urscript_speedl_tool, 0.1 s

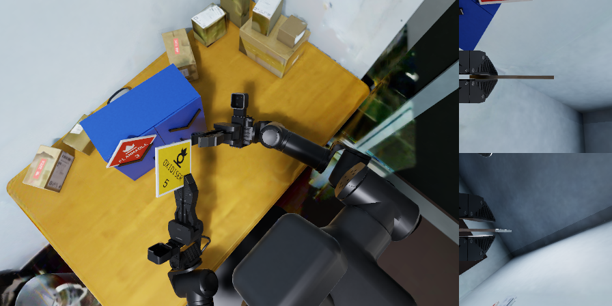R -84 708 261, -52 -73 -44, -85 41 32, 21. L -113 730 163, 5 -54 84, 84 -43 -33, 5. Camera 1028, 0 95 31, 100 0 0

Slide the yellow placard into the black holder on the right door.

speedl(in_tool([0.000, 0.000, 0.000, 0.00, 0.00, 0.00]), a=5) # right
rq_move(203) # right
speedl(in_tool([-0.001, -0.004, -0.016, 0.02, -0.01, -0.03]), a=5) # left
rq_move(255) # left
